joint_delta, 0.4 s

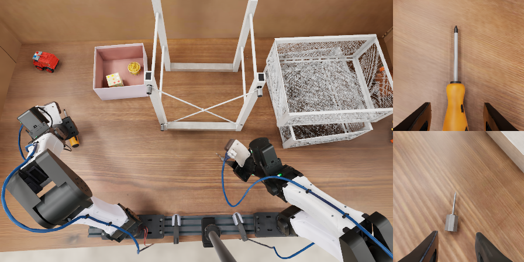R joints 29 67 18 -3 -15 -20, 213 -82 46, 40 52 -76, 80 -60 1, 32. L joints 40 103 56 -8 9 13, 342 507 55, 53 24 -81, 42 -91 0, 44. Camera 19 47 893, 33 -1 -94, -2 -100 0

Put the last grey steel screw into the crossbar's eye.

R500495492505491502501 L500500500500500500501
